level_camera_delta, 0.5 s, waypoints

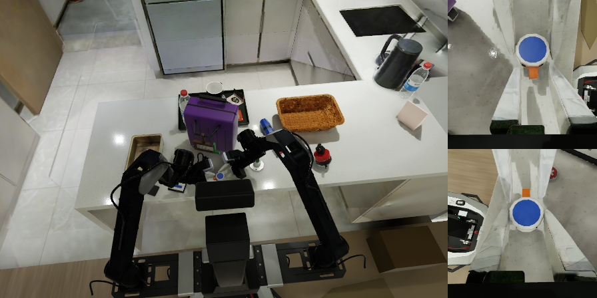R -30 974 506, -77 58 -25, -30 0 95, 35. L -68 970 492, 73 64 22, 30 -1 -95, 29. Camera 1018, -2 83 55, 100 2 0

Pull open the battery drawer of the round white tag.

R500500500500500500465 L502503501500500500496
